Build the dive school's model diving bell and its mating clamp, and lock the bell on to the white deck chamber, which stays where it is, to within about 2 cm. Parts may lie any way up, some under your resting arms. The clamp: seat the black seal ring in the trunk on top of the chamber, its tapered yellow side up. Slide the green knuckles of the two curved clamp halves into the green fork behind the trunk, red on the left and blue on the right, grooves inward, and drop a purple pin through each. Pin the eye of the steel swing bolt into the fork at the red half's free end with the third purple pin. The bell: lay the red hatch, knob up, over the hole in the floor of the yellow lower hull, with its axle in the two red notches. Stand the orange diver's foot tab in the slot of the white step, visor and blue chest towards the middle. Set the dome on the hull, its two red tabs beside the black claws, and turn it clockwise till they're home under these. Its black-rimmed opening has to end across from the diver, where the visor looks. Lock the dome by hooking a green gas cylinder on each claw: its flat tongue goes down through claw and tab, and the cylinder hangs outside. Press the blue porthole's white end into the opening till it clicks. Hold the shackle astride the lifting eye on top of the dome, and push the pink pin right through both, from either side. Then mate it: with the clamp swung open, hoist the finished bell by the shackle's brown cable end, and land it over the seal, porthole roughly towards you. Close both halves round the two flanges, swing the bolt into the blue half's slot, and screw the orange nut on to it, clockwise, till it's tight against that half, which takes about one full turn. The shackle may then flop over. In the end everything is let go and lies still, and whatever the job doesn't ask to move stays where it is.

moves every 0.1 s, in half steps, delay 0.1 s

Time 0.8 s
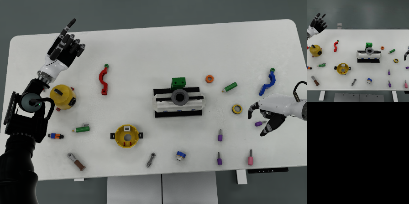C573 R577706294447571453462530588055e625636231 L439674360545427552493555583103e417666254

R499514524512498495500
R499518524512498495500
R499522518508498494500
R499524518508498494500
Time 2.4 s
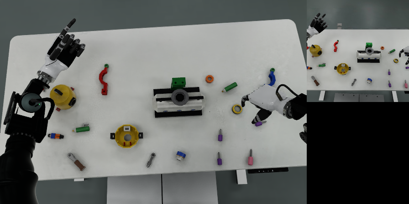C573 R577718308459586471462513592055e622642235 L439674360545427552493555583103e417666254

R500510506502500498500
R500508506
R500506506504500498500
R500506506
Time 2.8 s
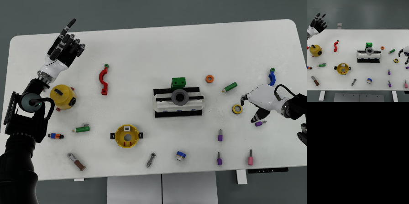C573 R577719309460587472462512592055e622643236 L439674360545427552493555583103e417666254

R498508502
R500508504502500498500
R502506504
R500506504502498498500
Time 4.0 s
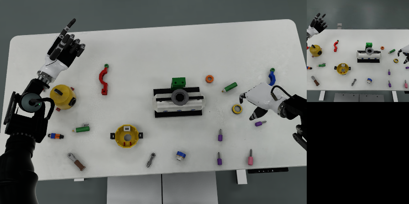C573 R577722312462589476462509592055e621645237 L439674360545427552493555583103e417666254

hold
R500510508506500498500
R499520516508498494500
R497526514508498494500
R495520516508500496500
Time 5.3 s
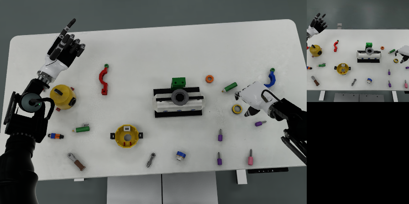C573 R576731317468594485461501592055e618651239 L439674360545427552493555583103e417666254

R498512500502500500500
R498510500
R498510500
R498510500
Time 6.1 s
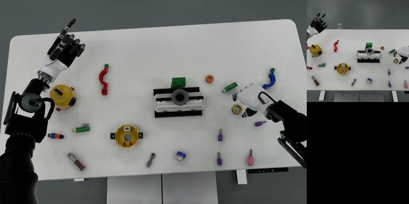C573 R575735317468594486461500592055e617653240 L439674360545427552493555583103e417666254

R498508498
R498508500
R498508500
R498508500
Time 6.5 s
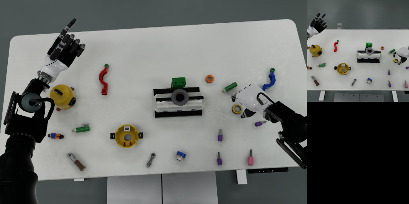C573 R575736317468594486461500592055e617654240 L439674360545427552493555583103e417666254

R500508498
R500506498
hold
hold
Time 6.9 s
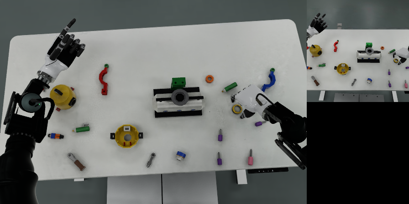C573 R575737317468594486461500592055e617655240 L439674360545427552493555583103e417666254

hold
hold
R500500500500500498460
R500500500500498498460
R498500500500498500470
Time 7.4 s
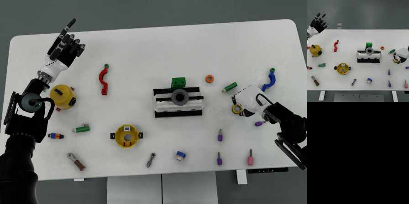C573 R575737317469594486461501592035e616655240 L439674360545427552493555583103e417666254

R498498502500500500470
R498498500500500500470
R500500500
hold
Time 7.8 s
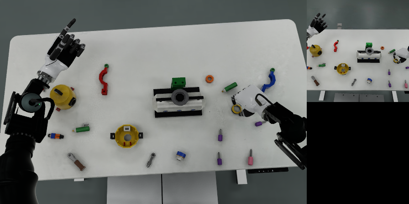C573 R574737317469594486460501592035e616655240 L439674360545427552493555583103e417666254

hold
hold
R500488500
R500476500
R500476502
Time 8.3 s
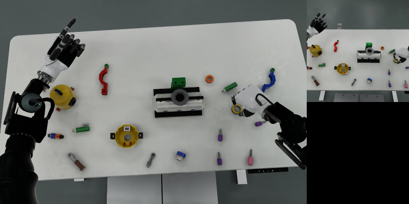C573 R574736316469594485460501592035e617654240 L439674360545427552493555583103e417666254

R502476502
R502472502
R504468502
R504472502
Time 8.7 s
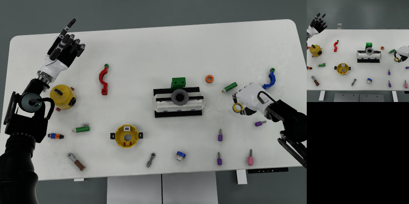C573 R574730316468594485460501592035e618651239 L439674360545427552493555583103e417666254

R504484502
R504494502
hold
hold
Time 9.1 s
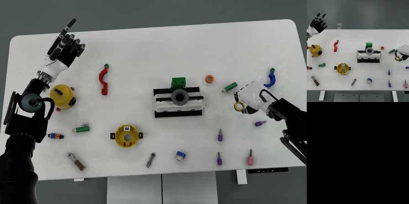C573 R574728317469594486460501592035e619650239 L439674360545427552493555583103e417666254

hold
R496488500
R490478501500496500490
R486472503502494500490
R486472503502494500490
R486472503
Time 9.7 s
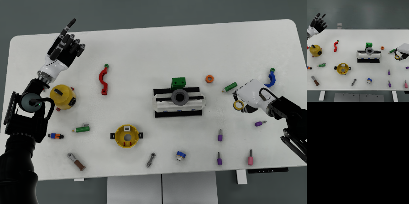C573 R572724317469594485458500591035e619648239 L439674360545427552493555583103e417666254

R486472503500496500490
R486472503500494500490
R490480501
R490482501502496500490
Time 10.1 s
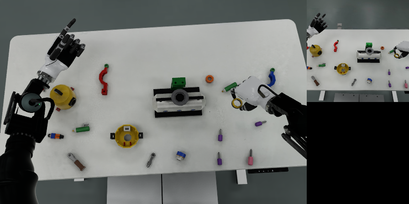C573 R569719317469594484455500589035e619646240 L439674360545427552493555583103e417666254

R486480501500494500490
R482476503500492500490
R480474503502494500490
R478474503502494500490
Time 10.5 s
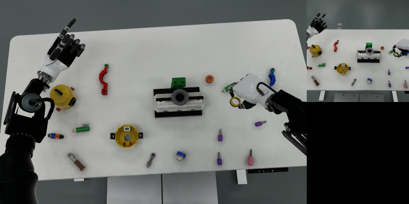C573 R566715317470594483451500587035e619644241 L439674360545427552493555583103e417666254

R480476503500492500490
R480476503500492500490
R486484503
R482490501500494500490
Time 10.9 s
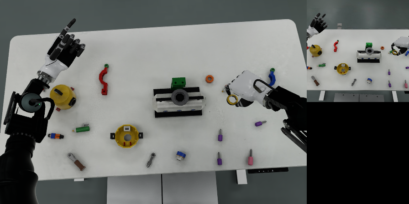C573 R563711318471594482447500585035e618643243 L439674360545427552493555583103e417666254

R474494500500490500490
R468492502500490500490
R468492502500490500490
R468492502500488500490
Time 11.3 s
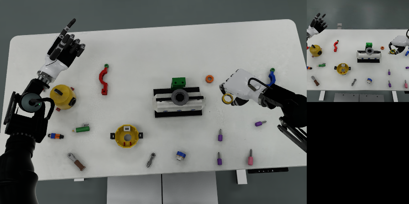C573 R558709318472594480442500581035e617643245 L439674360545427552493555583103e417666254

R470494504500488500490
R470494504500490502490
R470496502500490502490
R470498502500490500490
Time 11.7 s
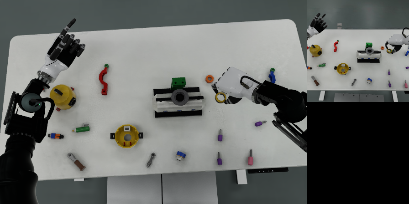C573 R552708318473594478436500577035e614643248 L439674360545427552493555583103e417666254

R468500502502490500490
R466500502502488500490
R466500502500488500490
R468498504500488500490
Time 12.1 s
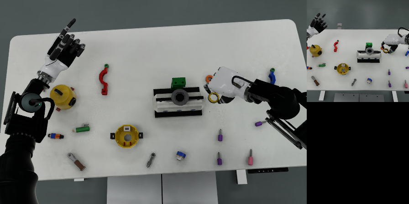C573 R546708318475594476431500572035e611644251 L439674360545427552493555583103e417666254

R470498502500490500490
R468498502500490500490
R468500502500488500490
R466500502500488502490
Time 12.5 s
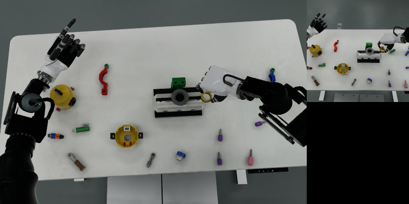C573 R540708319478594474425500567035e608644255 L439674360545427552493555583103e417666254

R466498504502490502490
R468498502502490500490
R468498502500488500490
R468498502500488500490
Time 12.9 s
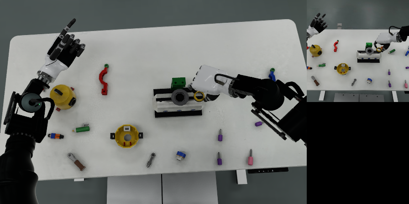C573 R534708319479594473421500561035e604645258 L439674360545427552493555583103e417666254

R468498502500490500490
R470498502500490500490
R474498502500490500490
R476498503502492500490
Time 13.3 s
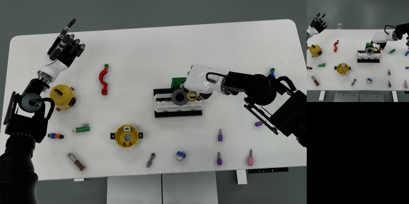C573 R530708319481594472417500556035e601645260 L439674360545427552493555583103e417666254

R478498501502494500490
R480498501500494500490
R484498501500494500490
R484498501500494500490
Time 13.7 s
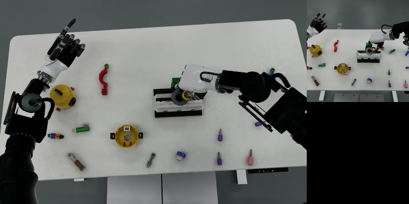C573 R526707320482594471415500553035e598645262 L439674360545427552493555583103e417666254

R486500501
R486498501500496502490
R488500499500494500490e492486508
R490500501e492484508
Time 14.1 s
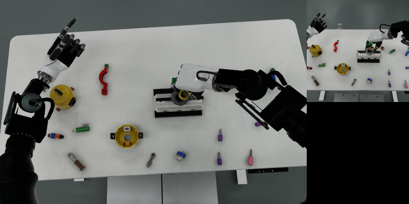C573 R523708319483594470413500549035e596644264 L439674360545427552493555583103e417666254

R492494506
R494502504
R496508500500498500490
R496508500
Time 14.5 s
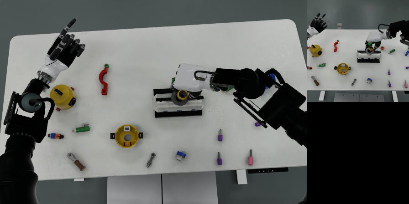C573 R522708320483594470413500549035e595643264 L439674360545427552493555583103e417666254

R496508498
R496508498
R496510500500498500490
R496510500
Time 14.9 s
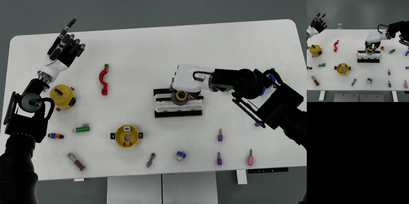C573 R522709320484594470412500548035e594643265 L439674360545427552493555583103e417666254

R496510498e494492504
R496510500e494490504
R494500506502498502490
R496500502
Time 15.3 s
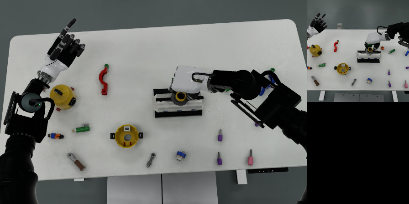C573 R521710320484594470412500547035e593643265 L439674360545427552493555583103e417666254

hold
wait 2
R500504498
R500506498
R500506498500500498490
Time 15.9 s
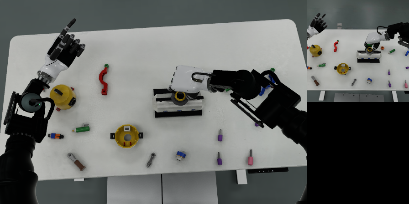C573 R521711320483594470412499547035e593643265 L439674360545427552493555583103e417666254

R500508498
R500508500
R500508500
R500506500
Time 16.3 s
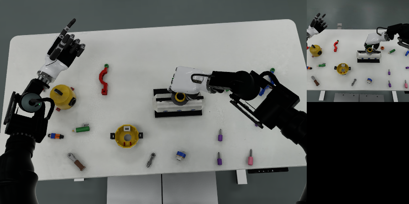C573 R521712320484594470412500547035e593643265 L439674360545427552493555583103e417666254

hold
hold
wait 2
R500502500500500500522
R500502498500500500522
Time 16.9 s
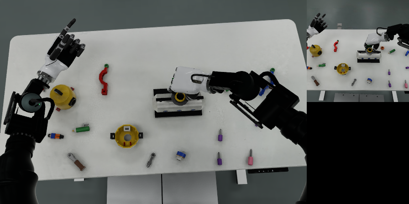C573 R521712320484594470412500547035e592644265 L439674360545427552493555583103e417666254

R500500498500500500517
R500500498500500500505
hold
hold
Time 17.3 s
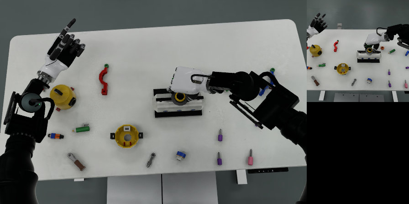C573 R521712320484594470412499547046e593643265 L439674360545427552493555583103e417666254

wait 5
R502490502 L502504498500502508460
R502478504 L502510496499504516460
R500466508 L500510498499504520460
R499460510 L500508498499504520469
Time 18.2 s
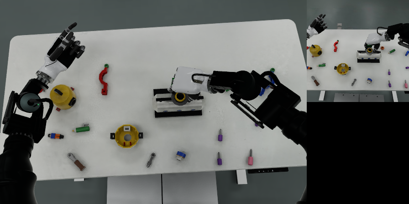C573 R521710320484594469412500547046e593642265 L439676360552432552490555583049e416665254

R508468504500502502500 L500506498499504516482
R518474501500506504500 L500504498501504514500
R524478497500508504500 L500506498501504514500
R526480498500508504500 L500506498499504512500
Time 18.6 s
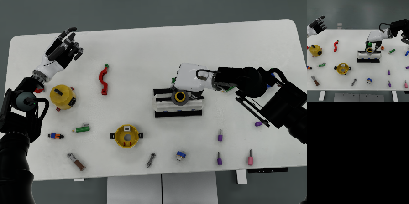C573 R524706319482593469413500549046e596640264 L440678359560438550487554583029e415664255

R524480497500508504500e525480485 L500504498499504512500
R524482497500508504500e523480487 L500504498499504512500
R524478501502508504500 L500504498499502512500
R526482500502510504500 L502504498501502512500
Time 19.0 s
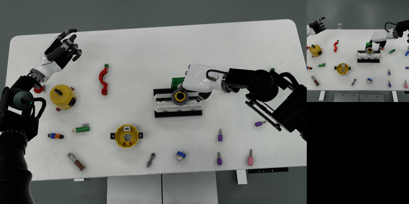C573 R529703318478592468416499554046e601638261 L440679359566444549484554583029e415662255

R528488496500510504500 L500504498501502510500
R529490492498510504500 L500504498499504510500
R528488494500510504500 L500504498499504512500
R528488494500510504500 L500504498501502512500
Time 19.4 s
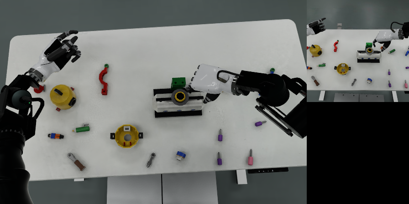C573 R534701316474591469420497559046e606636257 L440681358571449548482553583029e414661255

R528488494500510504500 L500504498501502510500
R522490497500508504500 L500504498500502508500
R522492497500508504500 L500502500500502508500
R522490495500508504500 L502504500501502510500
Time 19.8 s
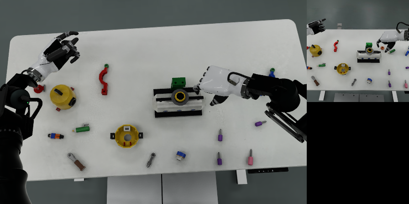C573 R539700314470590469423496564046e610636253 L440682358575454547480551583029e413660255

R526488494500508504500 L502504498501502510500
R528488496500510504500 L500504498499502510500
R528488496500510506500 L500504498499504510500
R528488494500510506500 L500504498501504512500
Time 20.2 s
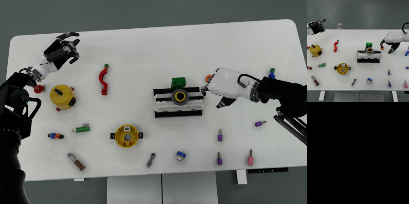C573 R544699312466589470427495569046e614635249 L441683357579459545478550584029e412659255

R528488494500510504500 L502504500501502512500
R520490497500508502500 L500502500502502508500
R520490497500508504500 L500502498502502506500
R524488495500508504500 L502504498502502508500
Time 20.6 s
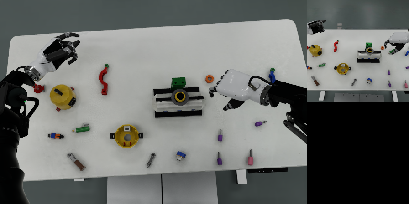C573 R549697310461587470432495573046e618633245 L441684357583464544476548585029e412658256

R528488496500510504500 L502506498501504510500
R528488496500510504500 L500504500501502512500
R528490494500510504500 L502504500501502510500
R528488496500510504500 L502502498501504510500
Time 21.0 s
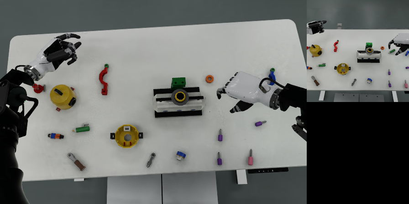C573 R554696308457586471437494577046e620632240 L441686357586470542474545585029e412657256

R528488496500510504500 L500504498501504510500
R522488497502506504500 L502502500502502508500
R522490497502506504500 L500502500502502508500
R522488495500508504500 L502502498501502510500
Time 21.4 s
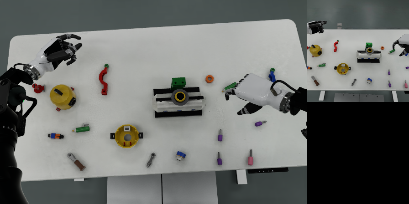C573 R559695307453584473442493581046e623630235 L442687356589476540473543586029e411656256

R526488494500510504500 L500504498501502510500
R528488494500510504500 L500504498501504510500
R530488494500510504500 L500504498501504510500
R528488494500510504500 L502502500503502510500
